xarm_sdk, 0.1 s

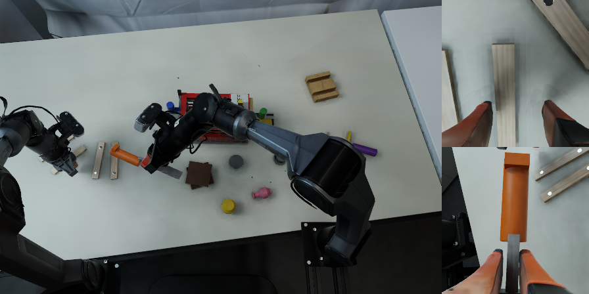R 237 120 157, -19 71 -68, 72 -37 -59, 9. L 314 360 28, -3 -1 -100, -81 -59 3, 39. Camera 6 -2 869, 32 -7 -94, -14 -99 2
right.set_servo_cartesian([237.0, 120.0, 157.0, -138.8, -26.1, 41.8])
right.set_gripper_position(76)
left.set_servo_cartesian([313.5, 359.5, 28.2, 178.2, 0.6, -53.9])
left.set_gripper_position(336)

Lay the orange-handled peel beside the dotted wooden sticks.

right.set_servo_cartesian([243.7, 112.7, 179.6, -131.6, -20.4, 30.5])
right.set_gripper_position(0)
left.set_servo_cartesian([318.5, 344.8, 67.9, 188.8, -0.3, -58.2])
left.set_gripper_position(337)
